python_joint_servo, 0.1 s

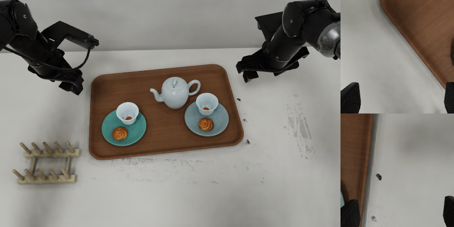R joints 8 124 -104 2 56 -6, 497 -222 114, 26 7 -96, 26 -97 0, 72. L joints -4 122 -103 -6 64 30, 473 247 124, 17 -12 -98, -54 -84 1, 72. Camera 11 -3 672, 56 1 -83, -1 -100 -2
right.servo_j([0.138, 2.172, -1.810, 0.029, 0.977, -0.113])
right.gripper.move(0.072)
left.servo_j([-0.074, 2.121, -1.790, -0.110, 1.115, 0.530])
left.gripper.move(0.072)

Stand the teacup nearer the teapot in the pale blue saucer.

right.servo_j([0.111, 2.170, -1.833, 0.039, 1.002, -0.123])
right.gripper.move(0.073)
left.gripper.move(0.073)
